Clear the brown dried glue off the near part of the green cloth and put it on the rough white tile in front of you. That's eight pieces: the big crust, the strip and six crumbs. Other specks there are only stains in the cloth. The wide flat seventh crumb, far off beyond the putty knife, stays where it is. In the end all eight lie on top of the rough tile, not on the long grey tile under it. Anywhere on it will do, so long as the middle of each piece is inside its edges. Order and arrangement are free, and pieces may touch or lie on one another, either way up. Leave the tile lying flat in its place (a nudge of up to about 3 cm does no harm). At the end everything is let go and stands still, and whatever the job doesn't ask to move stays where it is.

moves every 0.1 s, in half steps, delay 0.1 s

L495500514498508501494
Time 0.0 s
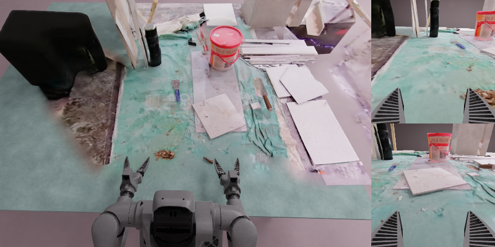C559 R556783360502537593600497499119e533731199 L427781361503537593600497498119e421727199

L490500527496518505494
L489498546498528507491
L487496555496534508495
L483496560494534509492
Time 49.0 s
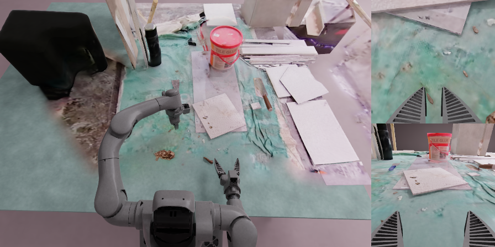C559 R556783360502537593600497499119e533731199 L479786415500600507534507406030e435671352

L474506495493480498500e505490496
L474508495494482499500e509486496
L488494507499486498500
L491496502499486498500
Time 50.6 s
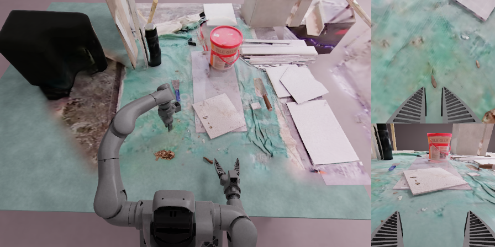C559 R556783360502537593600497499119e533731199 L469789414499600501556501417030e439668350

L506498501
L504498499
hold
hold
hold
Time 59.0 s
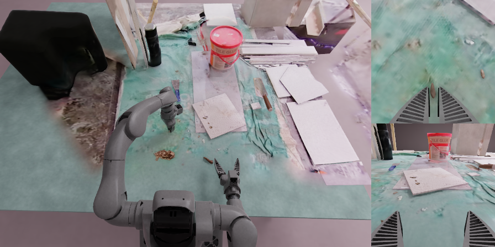C559 R556783360502537593600497499119e533731199 L472796414500600501560500420016e452669348

L497504502
L497504502501500502495e510500497
L497504502501500502495e512500496
L500500503501500502495
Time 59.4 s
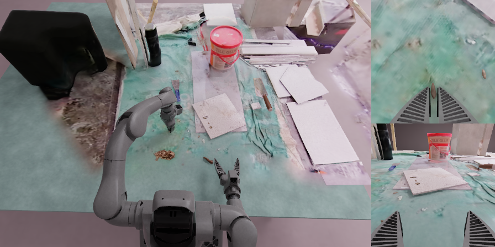C559 R556783360502537593600497499119e533731199 L471797414500600501560501420012e452669348

hold
L500496500500500500495
L497490500500500500495
L501464502500500500495
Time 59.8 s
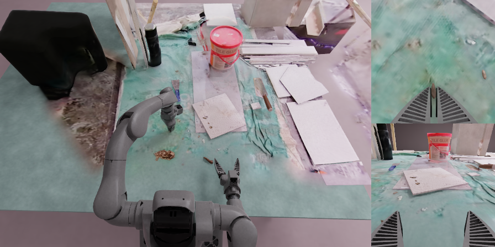C559 R556783360502537593600497499119e533731199 L471797414500600501560501420009e453669348

L507442502500500500508
L502458506
L499482506
L496496501
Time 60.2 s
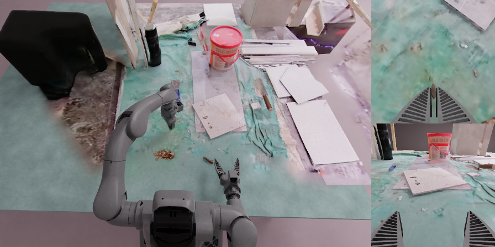C559 R556783360502537593600497499119e533731199 L473790414500600501560500420009e454666346

L496496501
L496496501
L496498501
hold
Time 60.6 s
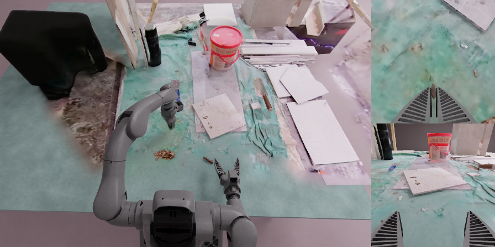C559 R556783360502537593600497499119e533731199 L472789415500600501560501420009e454665346

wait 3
L510496507504502499500
L521490512506502498500
L543486520511504494500
L557484529514506492500
L563484530516508491500
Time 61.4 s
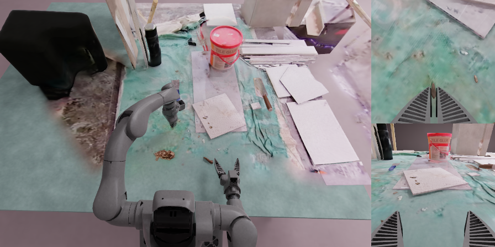C559 R556783360502537593600497499119e533731199 L477787418501600507558505419009e454664345

L561488531517508492500
L561490531517506492500
L564490532516506491500
L566492531516508491500
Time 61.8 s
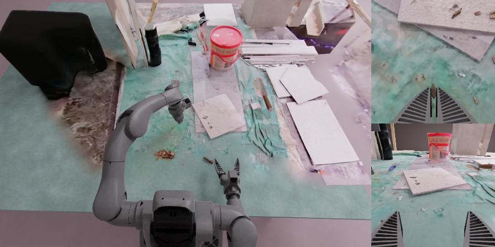C559 R556783360502537593600497499119e533731199 L488785425506598518555512417009e455662344

L564494532517508492500
L564498529515506494500
L566500528514506492500e498512507
L567502529516508491500e493514510
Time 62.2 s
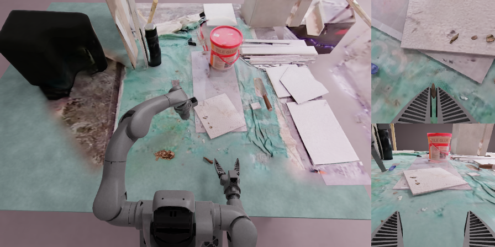C559 R556783360502537593600497499119e533731199 L500783431511595529551520416009e456662344

L554506535516506491500
L558508531514506492500
L561508531515508494500
L561510531517508492500
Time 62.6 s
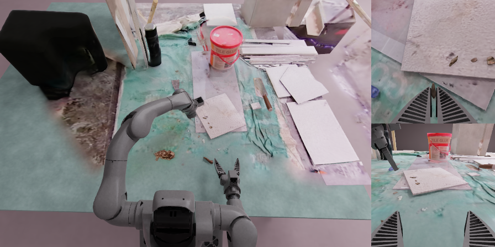C559 R556783360502537593600497499119e533731199 L511783438517591538548526416009e457665345

L556512528515506494500
L540510517509504496500
L534512515506504495500e497522510
L529512516509504496500e494524512
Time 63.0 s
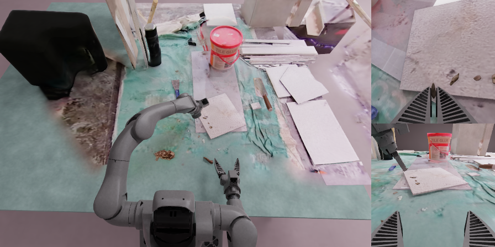C559 R556783360502537593600497499119e533731199 L520785443522586545546532417009e459669346

L518518511505500496500
L519516508505502496500
L518512507
L514512505
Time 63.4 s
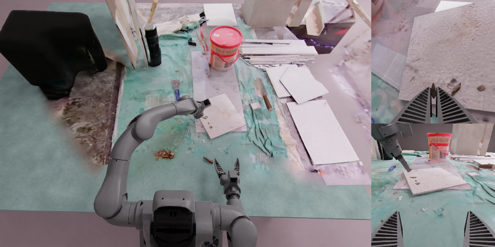C559 R556783360502537593600497499119e533731199 L524787445524584548545534418009e459673347

L509508506
L508510504503500498500e490512507
L507512502e487512510
L502514499
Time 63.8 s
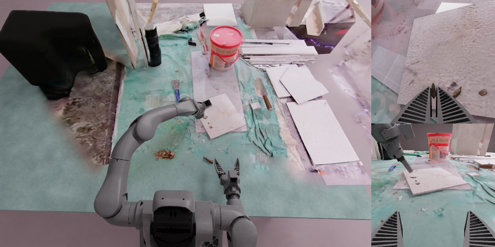C559 R556783360502537593600497499119e533731199 L525788446525583550545536418009e459674347

L502512499500500500514
L501508502500500500514
L501504502502500499509
hold
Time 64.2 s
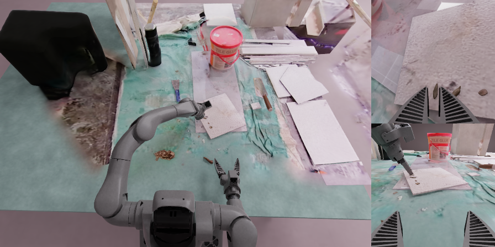C559 R556783360502537593600497499119e533731199 L525790446525583550545536418021e459676348

hold
L504500502
L504500502
hold
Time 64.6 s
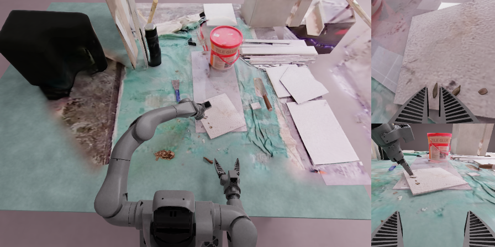C559 R556783360502537593600497499119e533731199 L525791446525583550545536418021e458676348

hold
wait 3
R486500508498492497500 L495490496497500500500
R471500514494484492500 L485480494497498500500
R455498524490476487500 L463470488497496502500
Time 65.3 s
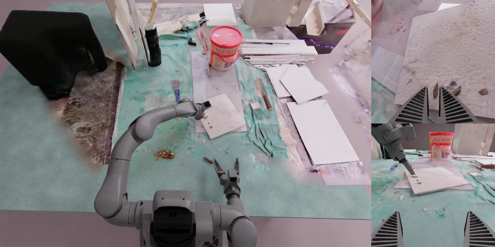C559 R555783361499538592600496503119e535733200 L525790446526583550545535418021e457675348

R446496528489470486500 L445468484495494504500
R443492531491468484500 L435468484495494504500
R443492531492468483500 L434472485497494502500
R444490529492466483500 L432478483497492502500e437472503
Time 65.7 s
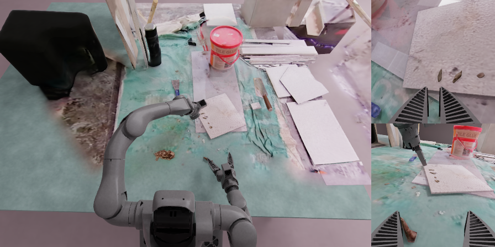C559 R544783365485546587596487524119e548745207 L515785443523585548547534419021e449668348

R447490530494466482500 L431482482495492504500e437478503
R446488528494466482495 L426488481495494504511
R448488527494468482495 L427488483496494505511
R449486526496468481500 L430488483496494505513
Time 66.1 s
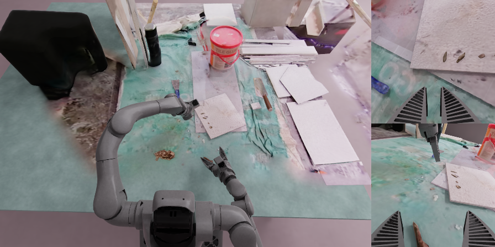C559 R533782370471554579586479546115e566759226 L503782438520586547550532420028e437663348

R448488524496466481500 L430490480495494504509
R452488523496466481500 L429490479495494504512
R457488522497468482500 L429490479497492502508
R458488521498468481500 L430492480497492502511e440494490
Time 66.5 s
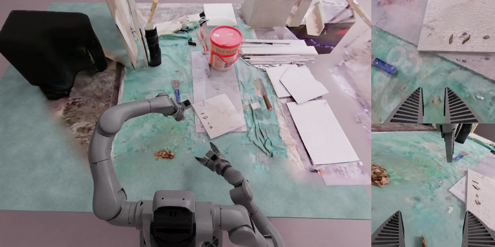C559 R522781373460561568569472566113e583765253 L490780435516588545553531421042e428659347

R457490520497468480500e568464637 L429492479495494504508e440498490
R462490519497470480500e564448635 L427496480495494504512
R471486524500472477500 L427498480495494504509
R470488523500472477495 L428494481495494504512
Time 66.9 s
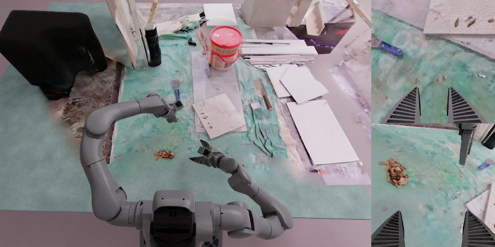C559 R511781374453569554548469582113e595758279 L477779430513589543556529422055e417658344

R471486524500472477495 L428492481495494504508
R473482528502474479500 L430494480495494504512
R473478528503474480500 L430494480497494502509
R471478524501476482500 L432494479497494502512e447504480
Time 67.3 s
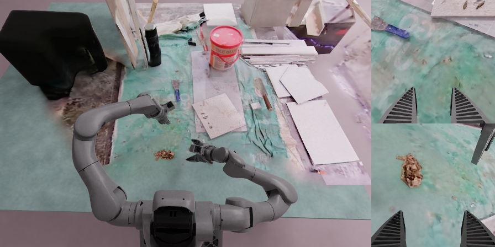C559 R503783374453578540524467591108e600745302 L464778426510591541558528424069e409656341

R469476528503476480500 L432494479495494504508e450508480
R464476525502474479500e477420605 L429500479495494504511
R461478524502474479500e469416601 L429502476495494504508
R456474525502474479500 L430498477495494504512
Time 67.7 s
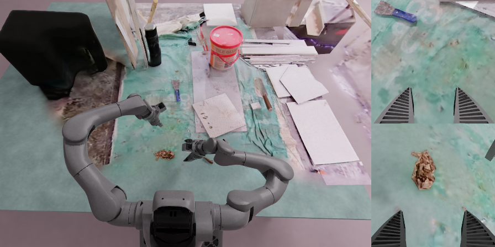C559 R496785374459587528501470595108e597732321 L451778422507592539561527426082e400657337

R450478520500472480500 L432496479495496504509
R448484514497472480495 L430496477495496504512
R448490511496472478495 L430496477495494504508
R446494508498472477500 L432496479497494502506
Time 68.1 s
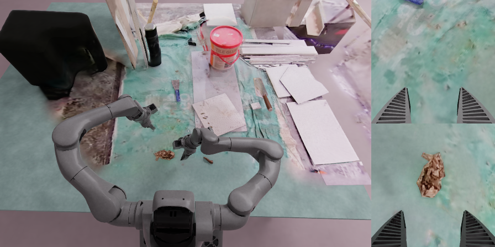C559 R488786374469594516479477595105e586718338 L437778418503593536563526427095e393657332

R445498507498472477500 L433496478497494502500
R447502502495472476500 L432496476495494504500
R446504501494474475500e398420541 L430496477495494504500
R450506500493476478500e401424532 L433498478495494504500
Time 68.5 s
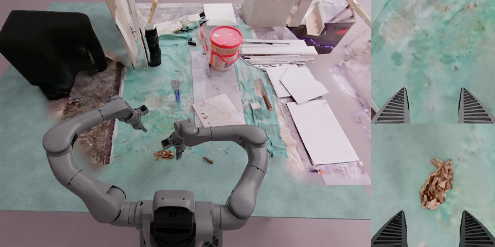C559 R480788374485599506459488590103e569706349 L424778414500594534565526429099e386657327

R454500505497478482500 L433498478495494504500
R466502501496482485500 L433496478495494504500
R473504498498486487500e438462504 L432496476496492501500e483490470
R482502499498492491500e456462501 L435496477496494501500e484488469
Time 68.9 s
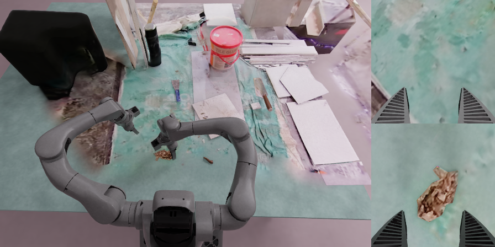C559 R473790374497600501446498584103e553696353 L411778409497595530568524431099e382658322

R485496504500494497500 L447486492500496503500
R492498503 L466490495
Re492476499 L467496490498496501500
Re490472497 L466498485496496501500
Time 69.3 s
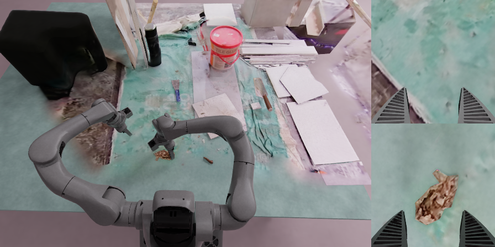C559 R471790373500600500444500583103e548692353 L401778407495596529569524432099e379656317

R496494505 L469498488e504484492
R497498502 L472496493498496501500e508480494
L484486505
Re493478498 L489492498500498500500
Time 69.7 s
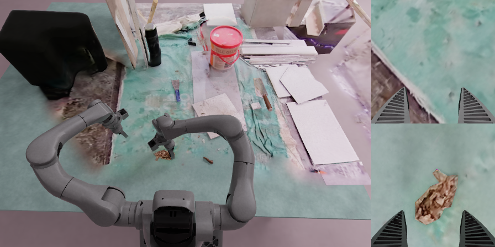C559 R470790374500600501443499582103e547689353 L395778404494596527571523433099e379655316

Re492474496 L490496497
R498494507 L489498498e511486502
R501500502 L485498496498498501500e513482500
L494490502
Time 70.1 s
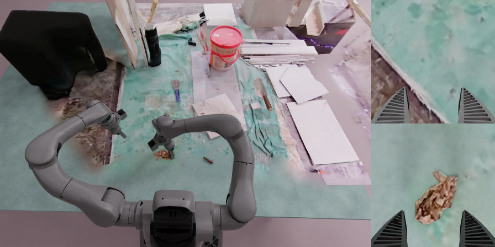C559 R470790374500600500443499582103e546686353 L393778403493596526571523434099e380654315

L494494499
Re493482498 L493498498
Re493484498 L493496500
R497496502 L496496501
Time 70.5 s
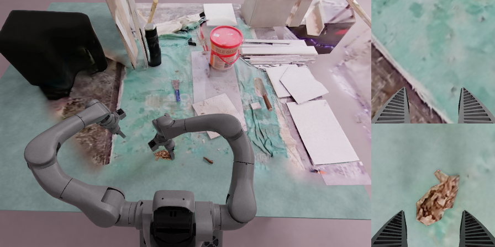C559 R471790374500600500443500582103e546685353 L392778403493596526571523434099e380653315

hold
hold
hold
hold
hold
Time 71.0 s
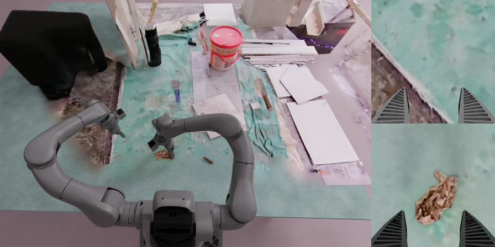C559 R470790374500600500443500582103e546684352 L392777403493596526571523434099e380653314

hold
hold
R499510498500500500495
R496520498500500500495
R496528495499500498493
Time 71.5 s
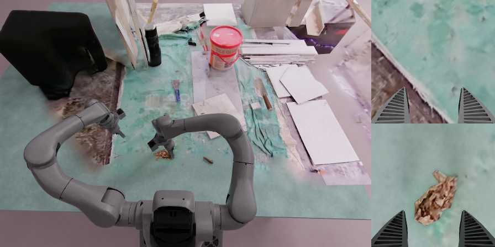C559 R470791374499600501443499582099e546685352 L392777403493596526571523434099e380652314

R498528497
R497522500
R498518501
R501514502
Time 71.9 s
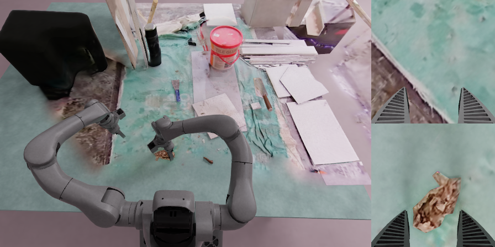C559 R469795373500600500443500582093e544687353 L392777403493596526571523434099e380652314

R503510500
R501508502
R501506502
R501504502502500499495
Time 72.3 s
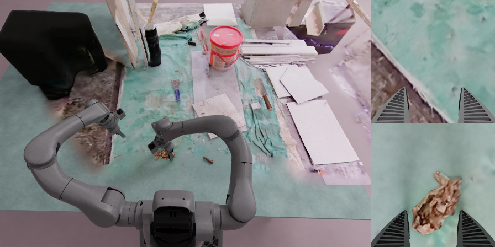C559 R469797373500600500443500582093e544688353 L392777403493596526571523434099e380652314

R501504502502500499495
R502502503500500500492
R502502503500502500492
R502502503500500500492
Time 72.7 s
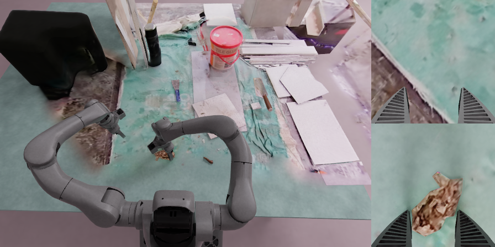C559 R469797373500600500443500582082e544689353 L392777403493596526571523434099e380652314

R503502500500500500492
R503500500500500500493
R502500499500500500495
R500500500500500500495
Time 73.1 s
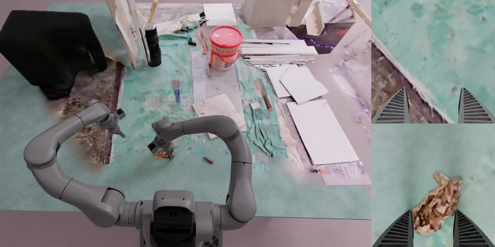C559 R469797373500600500443500582077e544689353 L392777403493596526571523434099e380652314

R500494500500500500506
R500488500
R504464502
R505442506
R502458506
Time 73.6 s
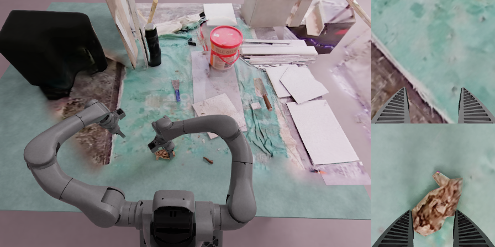C559 R470792374501600500444500583077e545687353 L392777403493596526571523434099e380652314

R498482501
R496494495
R496496495
R496496495
R496496495
R498498497
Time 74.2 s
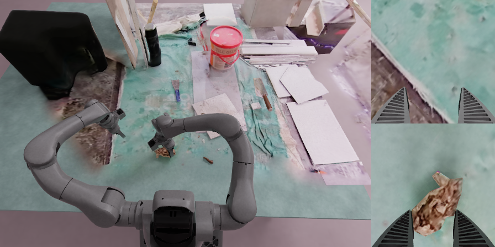C559 R471790375500600500443500583077e546684352 L392777403493596526571523434099e380652314

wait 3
R512496506500504500500
R522492513500508500500
R542490523502516499500
R560490533502522499500
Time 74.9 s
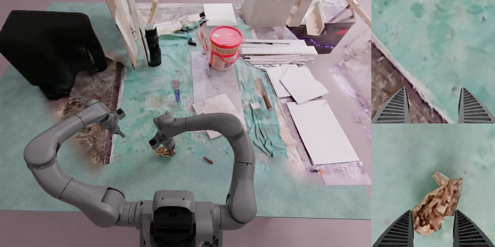C559 R473789375500600500446500584077e548683352 L392777403493596526571523434099e380652314

R566490538502522499500
R567490539502522499500
R566492538502522499500
R566494538502524499500
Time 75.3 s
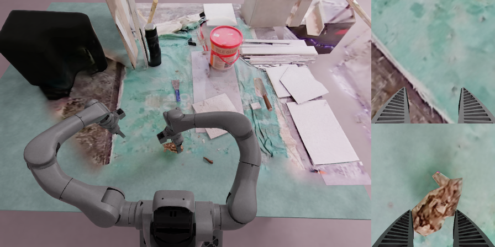C559 R485786381500600500458500591077e557682351 L392777403493596526571523434099e380652314

R566494538500524500500
R567496539500522500500
R567496539502522499500
R566496535502522499500
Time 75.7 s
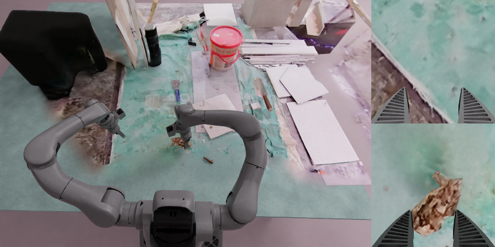C559 R497785388500600500472500596077e565682350 L392777403493596526571523434099e380652314

R566496535502524499500
R568498537500524500500
R569500538500524500500
R568500537502522499500
